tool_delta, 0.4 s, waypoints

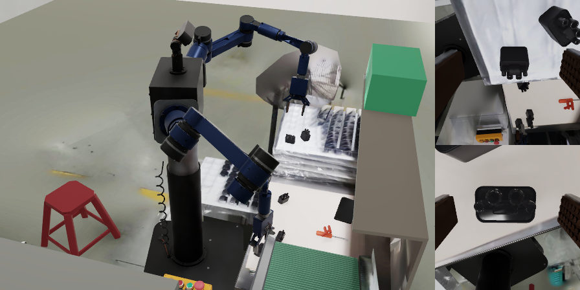R 180 1308 1174, 1 100 0, -64 1 -77, 74. L 388 1048 1813, -11 96 -27, 92 0 -40, 70. Base. Camera 1352, 0 56 83, 100 0 0

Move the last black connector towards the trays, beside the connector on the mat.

R500500517500500500502 L500500500500500500501 B500500500
